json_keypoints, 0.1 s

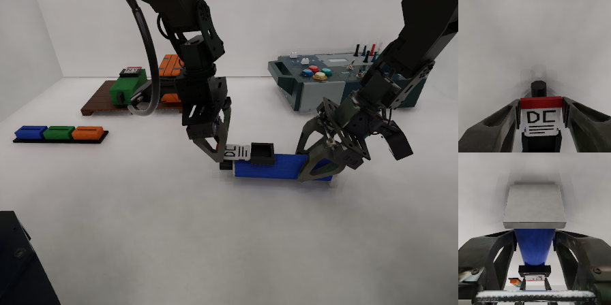R 250 -94 25, 4 49 -87, -100 9 0, 43. L 261 46 59, 0 -17 -99, 100 -9 2, 39. Camera -111 29 324, 80 1 -60, 0 -100 -1
{"right": {"points": [244.8, -153.0, 129.0, 281.5, -96.8, 24.6, 218.2, -91.2, 24.7]}, "left": {"points": [260.9, 67.1, 176.7, 290.4, 43.9, 59.0, 232.0, 48.9, 58.0]}}

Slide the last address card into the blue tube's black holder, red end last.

{"right": {"points": [244.8, -153.0, 128.9, 275.7, -96.3, 24.5, 223.8, -91.6, 24.7]}, "left": {"points": [261.0, 63.6, 177.0, 285.7, 41.0, 59.2, 237.4, 45.3, 58.3]}}
